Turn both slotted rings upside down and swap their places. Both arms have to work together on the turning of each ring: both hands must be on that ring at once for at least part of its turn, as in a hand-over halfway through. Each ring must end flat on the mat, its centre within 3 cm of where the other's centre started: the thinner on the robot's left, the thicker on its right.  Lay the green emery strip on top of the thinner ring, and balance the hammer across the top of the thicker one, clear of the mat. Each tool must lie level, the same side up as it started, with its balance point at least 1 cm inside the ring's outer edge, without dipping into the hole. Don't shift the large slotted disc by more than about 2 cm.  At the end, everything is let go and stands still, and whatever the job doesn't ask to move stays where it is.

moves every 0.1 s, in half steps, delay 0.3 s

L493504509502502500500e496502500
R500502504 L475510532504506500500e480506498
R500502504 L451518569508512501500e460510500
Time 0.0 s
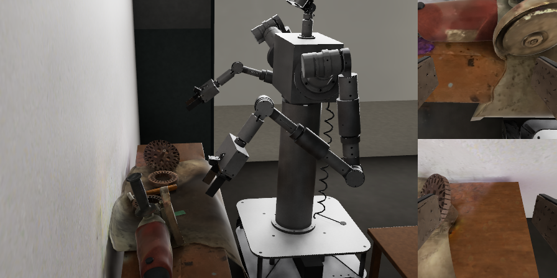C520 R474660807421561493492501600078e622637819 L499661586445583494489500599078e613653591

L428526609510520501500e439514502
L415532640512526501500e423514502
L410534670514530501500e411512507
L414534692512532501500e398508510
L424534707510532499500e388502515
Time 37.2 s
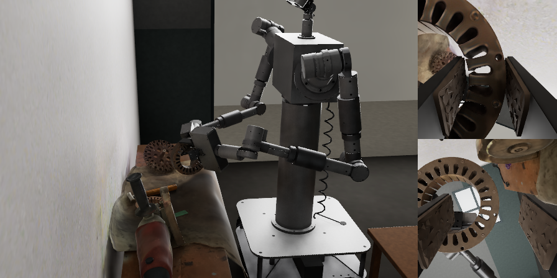C520 R482669661496514401532594512054e558656791 L477646642430516570467406489030e619652601

R502504476500500500506
R503504472
R503504472
R505502474
R504500476
R504502480
R504502482
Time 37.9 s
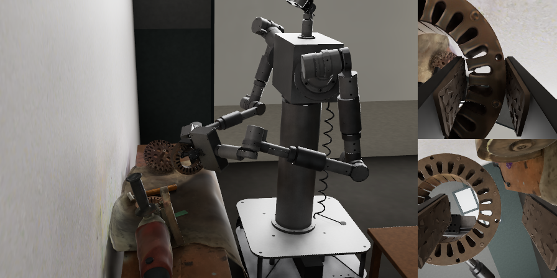C520 R483670655496514401533594512060e557655787 L477646642430516570467406489030e619652601

R504502482e490500501
R503500488e489500505
R505500490
R505502488
R503500490
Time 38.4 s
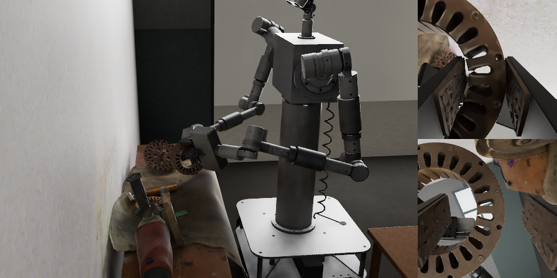C520 R485670649496514401532594512060e556655785 L477646642430516570467406489030e619652601

R503498490
R503500490
R503500490
R503502492e489500507
R505502494e489502509
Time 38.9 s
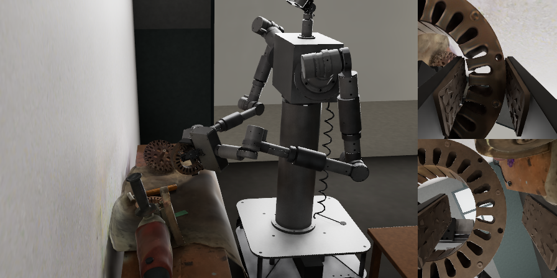C520 R485670647496514401533594512060e555655784 L477646642430516570467406489030e619652601

R503500494
R501500494
R503500492
R503500492
R503500494
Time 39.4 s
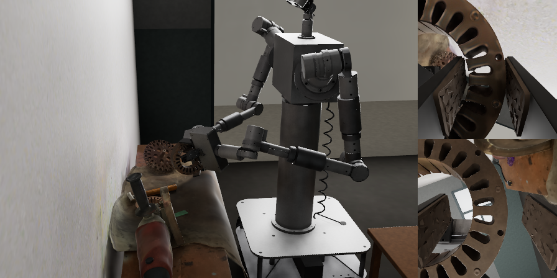C520 R486670645496514401532594512060e554654784 L477646642430516570467406489030e619652601

R503500494
R503500492e489500507
R503500492e487500507
R502500496
hold
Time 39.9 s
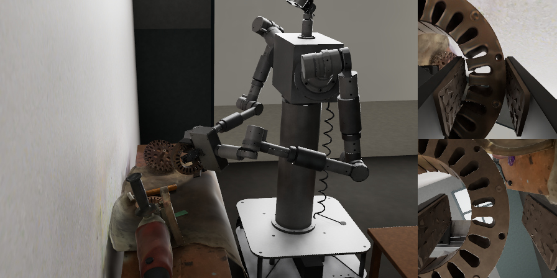C520 R487670643496514401533594512060e554654783 L477646642430516570467406489030e619652601

hold
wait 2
R500500498500500500460
R500500498500500500460
R500500500500500500460
R500500500502500504470
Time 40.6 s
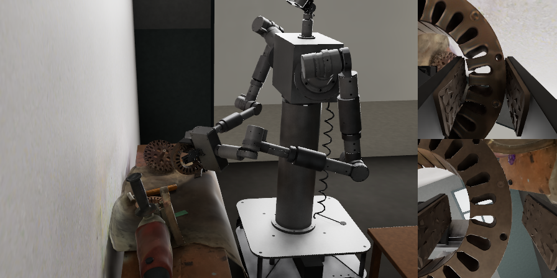C520 R487670642496514401532594512041e552654784 L477646642430516570467406489030e619652601

R500500500502500504470
R502500500500498504470
R500488500
R500476500
R500484500
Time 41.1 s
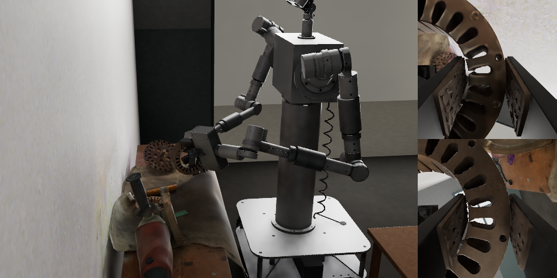C520 R487670643496514401535593512031e552654784 L477646643431516570468406490030e619652601

R500496500
hold
hold
R500496500
R500496500
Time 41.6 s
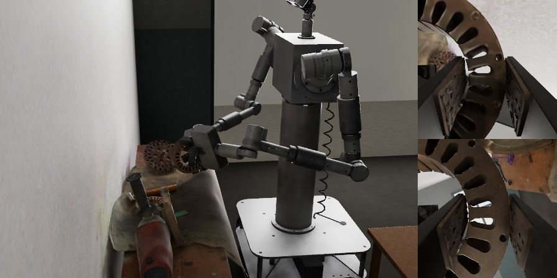C520 R487669643496515401535593513031e552654785 L477645643430515570468406489030e619652600

L502502500500500500538
L502502498500500500538
R500498500499502492490 L505500486495502506526
L508500477e509494469
L511502475e511492467
L510504477
L506502484
L508490479
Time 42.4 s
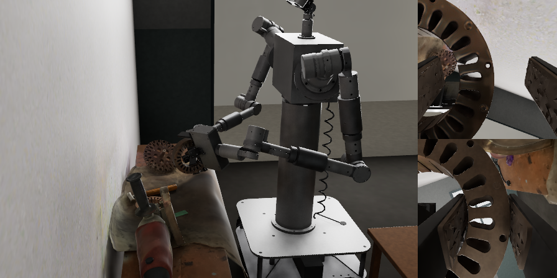C520 R487670643496516401532594513030e552654785 L478644639430514570468406486067e620651597

L513480471
L516472459
L519466454
L511482473
L503498494
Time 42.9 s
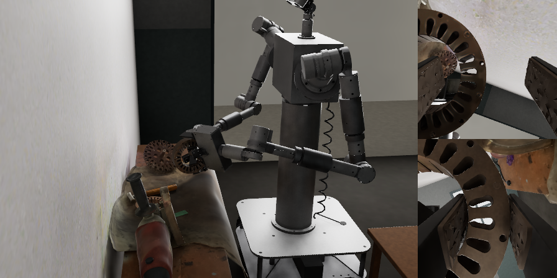C520 R487670643496516401533594513030e552654785 L481641634431514571468406487067e621650593

hold
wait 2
R497506506503498506490e493500505
R494526521514490524490e480500518
R485554547528482545490e462500534
R468580575538476562490e448496551
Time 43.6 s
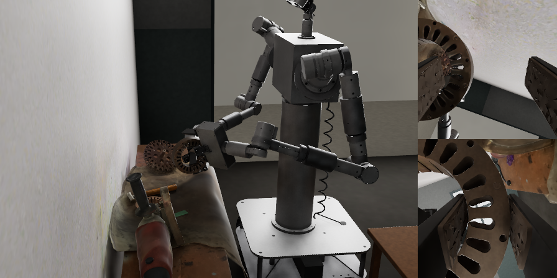C520 R487670643496516401532594514030e551654786 L483637628430514570469406487067e622649590

R449598605547470571490e437492562
R428608635557466574490e431486569
R405608663565464575490e428478573
R382596687567464571490e430472575
R371574698568466563490e434468572
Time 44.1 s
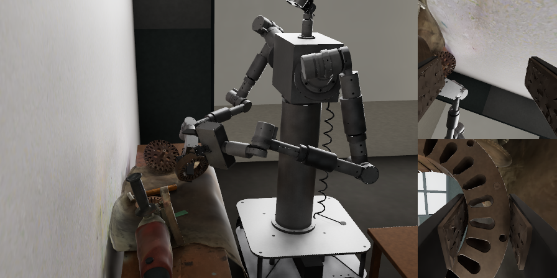C520 R480689663502547412474585545030e539653797 L483637628430514570469406487067e623649590

R371548696563472553490e443466566
R385524675554480542490e456468558
R411506638543488531490e467474543
R447498583524494517490e481484524
R479498530508500505490e493494509
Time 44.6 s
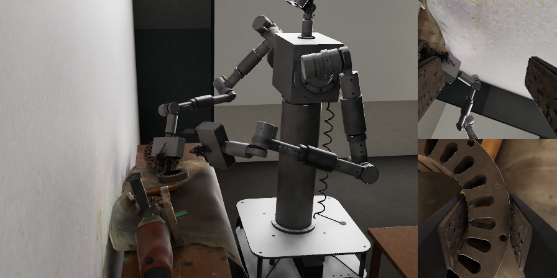C520 R449710713485587453421518558030e523646815 L483637628430514570469406487067e623649590

R495500506
hold
hold
hold
hold
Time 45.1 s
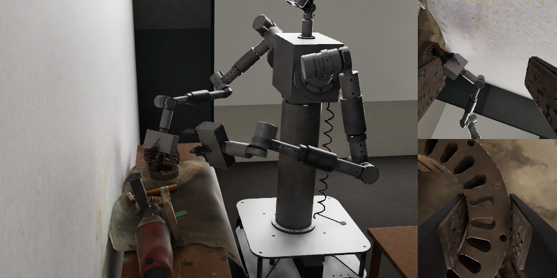C520 R440710728477591466417500555030e519643820 L483637628430514570469406487067e623649590

R498508502
R498514500
R500516500
R500514500
R500514500
R500512500
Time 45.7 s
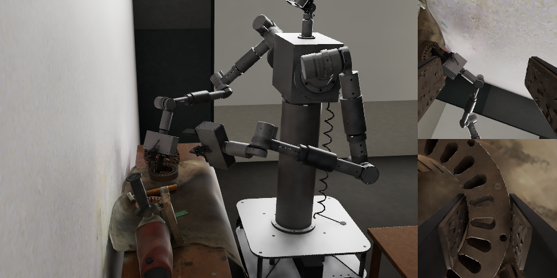C520 R440712728477591466417500556030e519643820 L483637628430514570469406487067e623649590

R500510500
R500510502
R500508502
R500508500
R498508500
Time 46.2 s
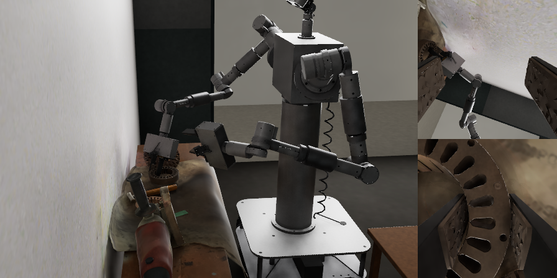C520 R440715728477591466417500556030e520644819 L483637628430514570469406487067e623649590

R500508500
R500506500
R500504500
R502506502
R502506502
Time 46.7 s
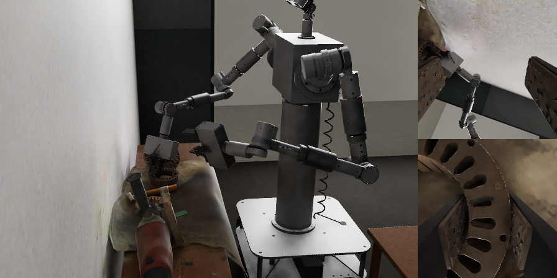C520 R440717728477591466417500556030e520644819 L483637628430514570469406487067e623649590

R504506502
R504506502
R502506502
R502506502
hold
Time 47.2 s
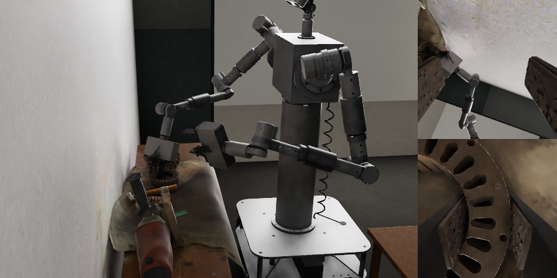C520 R440718728477591466417500556030e521644819 L483637628430514570469406487067e623649590

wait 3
R500500500500500500525
R500500500500500500525
R500490500502498500516
R502480504
R500454502
R500438502
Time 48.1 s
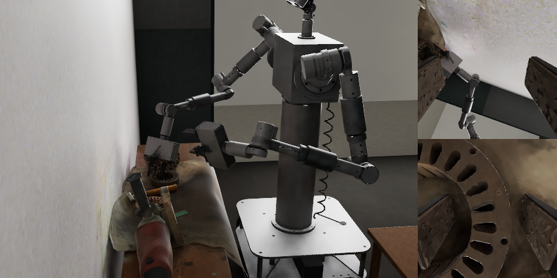C520 R440717727477591465417500556055e521644820 L483637628430514570469406487067e623649590

R498440502
R498448502
R500472502
R500494502
hold
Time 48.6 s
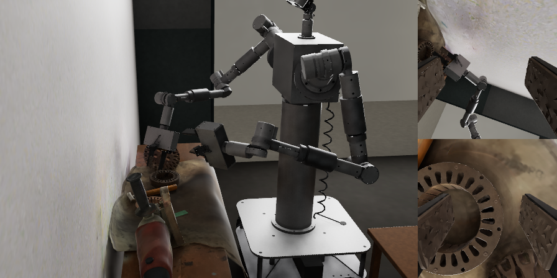C520 R440703727477591465417500556055e518642821 L483637628430514570469406487067e623649590

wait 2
R493500491500504500500e497500488
R476500461500516498500e487500450
R463500426500530496500e477496407
R467500394501536494500e475490375
R481500375503536492500e479480355
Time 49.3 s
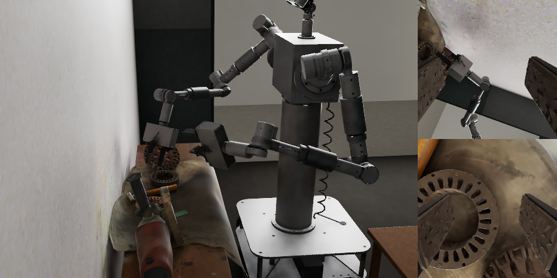C520 R438702725475591467421501561055e516641814 L483637628430514570469406487067e623649590

R501500371505534494500e489472354
R520500381506528497500e501468369
R530500407506520497500e507470396
R524498442504512498500e507480436
R511496475e502492476
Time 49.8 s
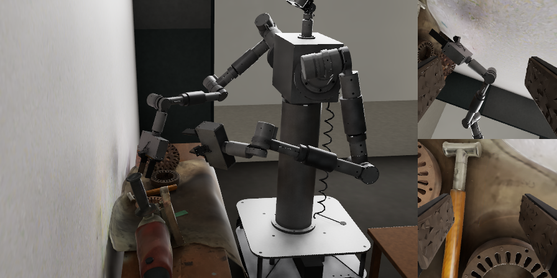C520 R434703694471593479446502584055e513637785 L483637628430514570469406487067e623649590

R503500494
hold
hold
hold
R505508509500500500486
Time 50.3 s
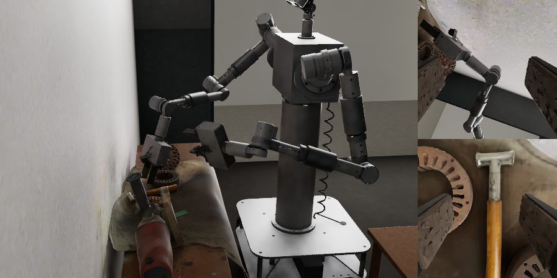C520 R437702687470594483451501587055e514634774 L483637628430514570469406487067e623649590

R510514515500500500486
R514518518500500500495
R514518518
R511520513
R509520511
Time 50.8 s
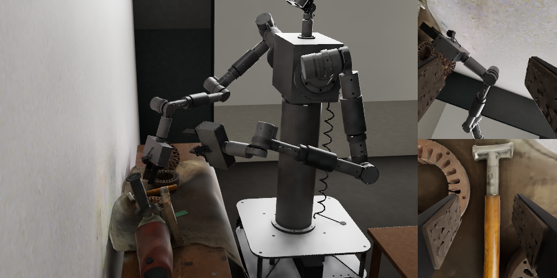C520 R439704689470594482451501587042e515635775 L483637628430514570469406487067e623649590

R507518511e520512500
R507516509500502500500e519512496
R506516503
R502516500
R500516500
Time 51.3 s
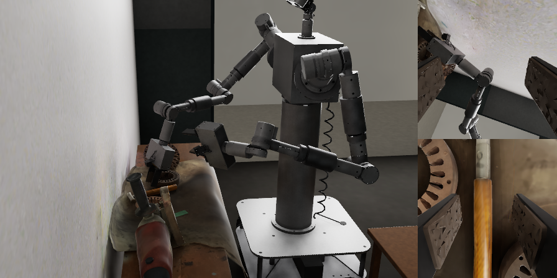C520 R441710693470594483451500587041e518639778 L483637628430514570469406487067e623649590

R500514500
R500510500
R500510500
R500510500
R500508500
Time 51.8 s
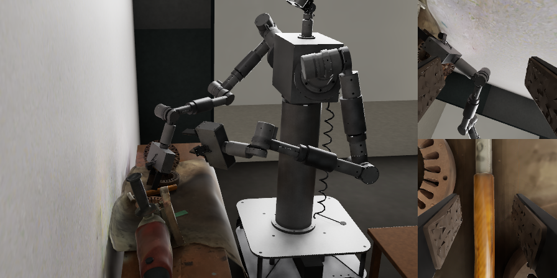C520 R441713693470594483452501588041e520640778 L483637628430514570469406487067e623649590

R500508500
R500508500
R500506498e509502491
R500506498e509502489
R502508500
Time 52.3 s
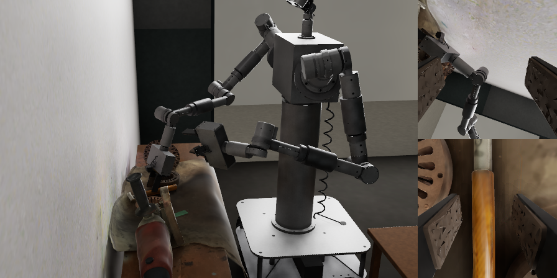C520 R441715693470594483452501588041e520640777 L483637628430514570469406487067e623649590

R500508500
R500506500
R500506500
R500508500
R500508500
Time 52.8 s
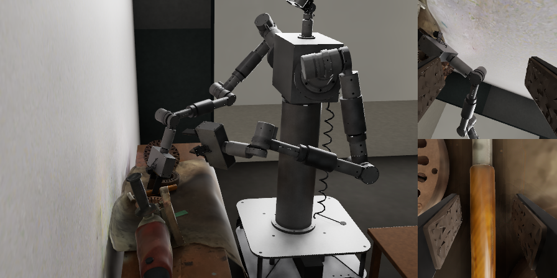C520 R441717693470594483452500588041e521640776 L483637628430514570469406487067e623649590

R500504500
hold
hold
hold
hold
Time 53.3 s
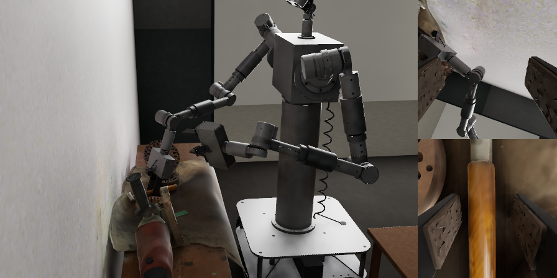C520 R441719693470594483452500588041e522640776 L483637628430514570469406487067e623649590

R500500498500500500460
R500500500500500500460
R500500500500500500479
R500500500502500500480
R500500500500500500480
R500500500500500500480
R500490500
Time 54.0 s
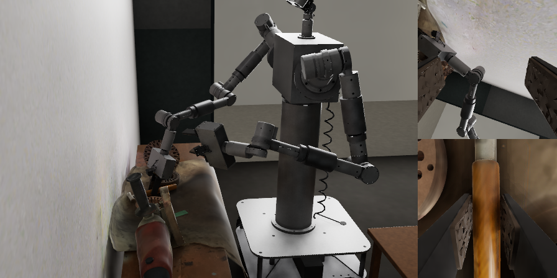C520 R441719693470594483452500588021e522640776 L483637628430514570469406487067e623649590

R500480500
R500458500
R500436498
R498434498
R498442500
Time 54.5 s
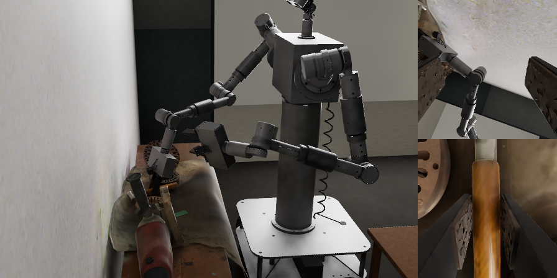C520 R442716693471594484452500587021e521640776 L483637628430514570469406487067e623649590

R500468500
R500492500
hold
hold
hold
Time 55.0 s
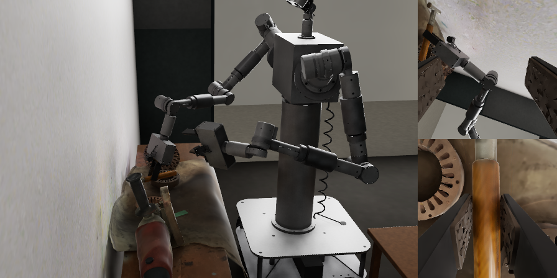C520 R442703693470594484451500587021e520639777 L483637628430514570469406487067e623649590

hold
R503502508e505506509
R513504531e519522528
R526508563498500500490e537538552
R537512588e555548572
R547510605e566550579
R557506612e574544580
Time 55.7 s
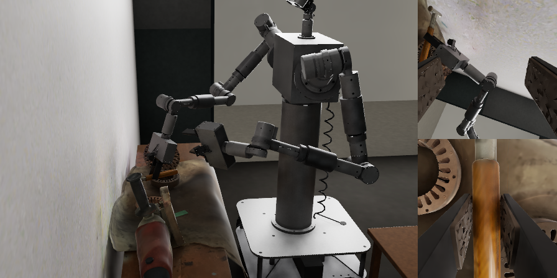C520 R444703697470594483451500587021e523642781 L483637628430514570469406487067e623649590

R558502604e573536574
R550502584e563524557
R533502554e539512534
R512502521e515504512
hold
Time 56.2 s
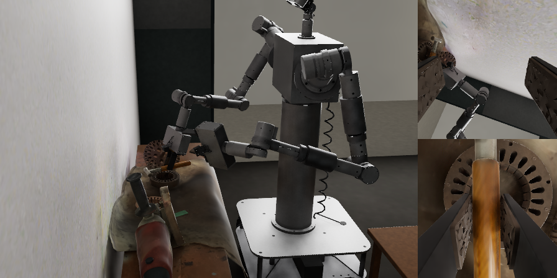C520 R457704723471594483451501587021e539653800 L483637628430514570469406487067e623649590

hold
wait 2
R500506500
R500510500
R502510500
R502510500
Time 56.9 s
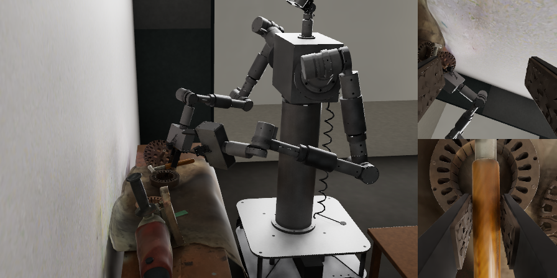C520 R460704728471594483452501588021e544655804 L483637628430514570469406487067e623649590

R500510500
R500508500
R500506500
R500506500
R500508500
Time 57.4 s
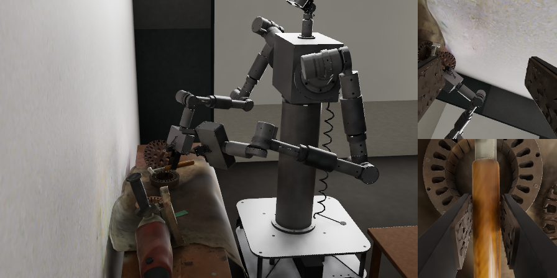C520 R459707728471594483452501588021e544655804 L483637628430514570469406487067e623649590

R500508500
R500508500
R500506500
R502506500
R502508500
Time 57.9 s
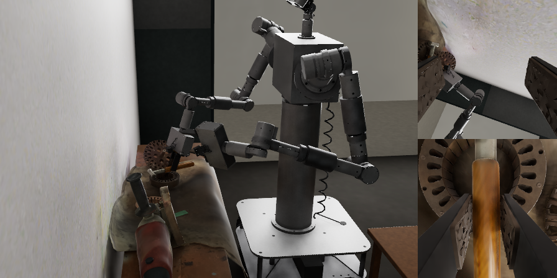C520 R459708728471594483452501588021e545655804 L483637628430514570469406487067e623649590

R500508500
R500508500
R500506500
hold
hold
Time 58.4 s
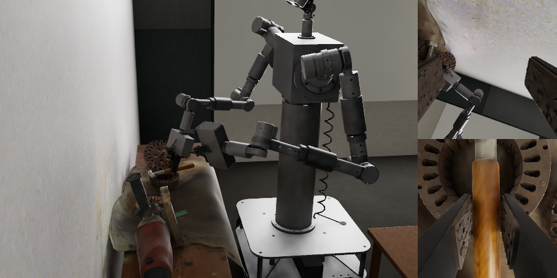C520 R459710728471594483452501588021e545655804 L483637628430514570469406487067e623649590

hold
hold
R500500500502500500518
R500498500502500500518
R500486500500500500510
R500476500
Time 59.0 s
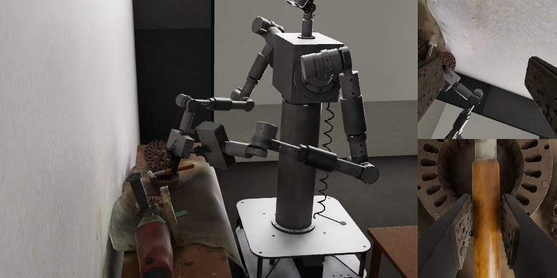C520 R459710728470594483452501588024e545655804 L483637628430514570469406487067e623649590

R500454500
R500436500
R515428508
R532424517
R551430529
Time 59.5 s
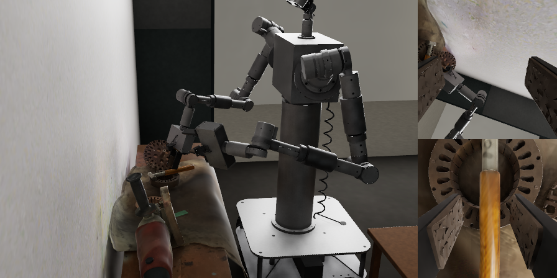C520 R460703728470594483451500587039e544655804 L483637628430514570469406487067e623649590

R565436537
R563446537
R557450532
R544462523
R529474515
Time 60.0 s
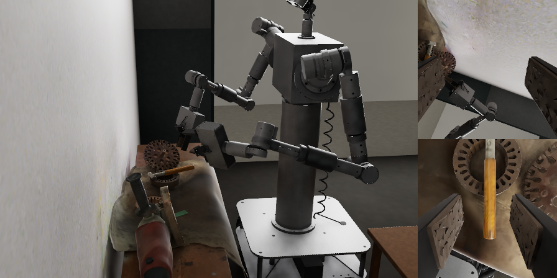C520 R471684734470594483451500587039e546655807 L483637628430514570469406487067e623649590

R513488509
R504498502
hold
hold
hold
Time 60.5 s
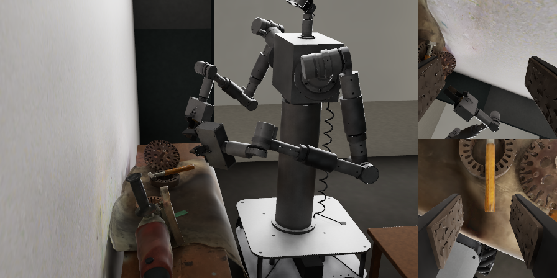C520 R480676739470594483451500587039e550656810 L483637628430514570469406487067e622649590

L497514514498504496500e488504497
L490552555493516487500e458514496
L487600605484532478500e420526494
L492638640473546471500e386530494
L503662651459554466500e355526499
L510674636443556464500e337516505
L508672595429552469500e326502514
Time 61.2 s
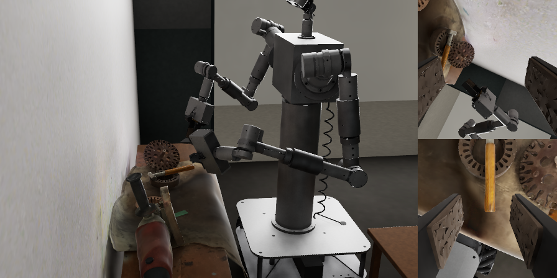C520 R480676739470594483451500587039e550656810 L481654644446529579455411502067e610652590

L496654536416544475500e327484522
L472618483409534483500e334470529
L448572442412522493500e352460533
L433528425421514502500e380456532
L437500429439506506500e413462525
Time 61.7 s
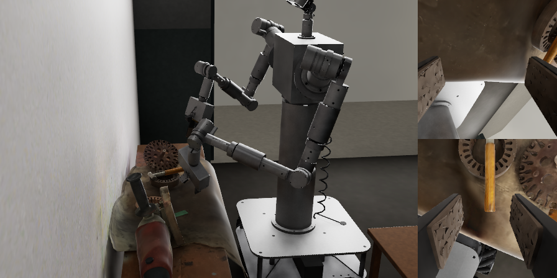C520 R480676739470594483451500587039e550656810 L483701667498585553447454572067e569654592

L456488457465502506500e450476515
L481492486488502503500e483490506
L496498498
hold
hold
